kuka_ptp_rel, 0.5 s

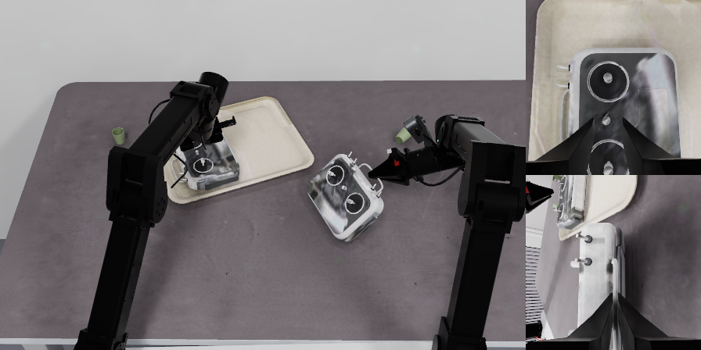R joints -9 119 90 -55 -58 -16, 427 -226 97, 18 83 -53, 26 -56 -79, 4. L joints -19 139 131 -59 -17 -36, 546 169 85, 45 15 -88, 35 -94 1, 25. Camera -392 40 979, 68 -2 -73, -2 -100 0

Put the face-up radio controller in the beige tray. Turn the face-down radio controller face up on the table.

R: PTP_REL {A1 1.55, A2 -1.72, A3 -6.17, A4 11.20, A5 12.32, A6 0.01}
R: GRIP(0.0)
L: PTP_REL {A1 5.55, A2 -2.98, A3 -8.02, A4 12.14, A5 -7.99, A6 -0.03}
L: GRIP(37.1)
